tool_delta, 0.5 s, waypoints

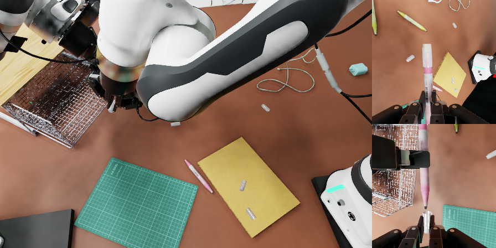R -192 469 351, -38 92 12, 87 40 -27, 13. L -173 469 443, 67 71 -21, 67 -71 -22, 12. Camera 716, -2 85 53, 100 3 0

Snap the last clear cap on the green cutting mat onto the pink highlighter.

R511499501500500500487 L500500500500500500488
